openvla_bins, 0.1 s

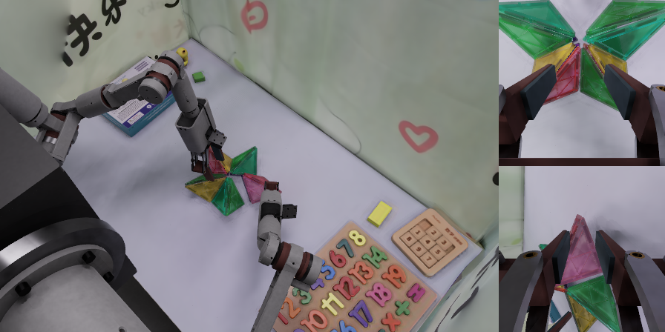R 49 68 958, 6 -21 98, -6 98 21, 29. L -83 3 989, 18 60 78, -35 78 -52, 53. Camera 892, -1 -54 -84

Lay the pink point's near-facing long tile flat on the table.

129 126 125 128 128 128 29 126 127 126 128 128 128 176
